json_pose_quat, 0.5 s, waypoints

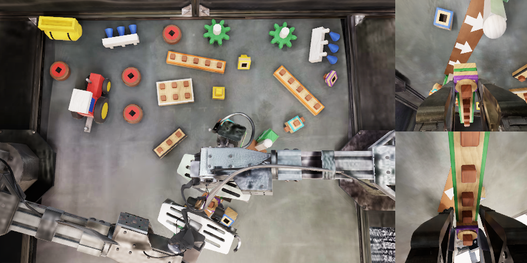R -44 -50 130, -22 -11 -97, -37 -91 19, 31. L -77 -35 138, 28 -29 -92, 36 92 -18, 30. Camera -6 -8 861, 12 1 -99, 0 -100 -1
{"right": {"position": [-0.044, -0.050, 0.130], "rotation": [0.077, 0.972, -0.200, -0.099], "gripper": 0.031}, "left": {"position": [-0.077, -0.035, 0.138], "rotation": [0.165, 0.166, 0.965, -0.122], "gripper": 0.030}}

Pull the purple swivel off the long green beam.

{"right": {"position": [-0.043, -0.050, 0.129], "rotation": [0.081, 0.972, -0.201, -0.097], "gripper": 0.000}, "left": {"position": [-0.078, -0.031, 0.176], "rotation": [0.164, 0.164, 0.963, -0.135], "gripper": 0.000}}
